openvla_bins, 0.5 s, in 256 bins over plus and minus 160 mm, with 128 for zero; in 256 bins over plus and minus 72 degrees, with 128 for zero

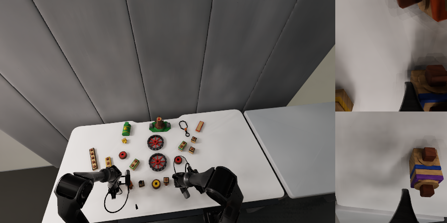R 186 382 898, 56 33 76, -42 -68 60, 45. L -310 447 928, -22 67 71, 21 74 -63, 31. Camera 1007, -3 -65 -76

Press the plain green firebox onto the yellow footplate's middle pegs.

128 128 128 128 128 128 116 128 129 128 129 128 128 117
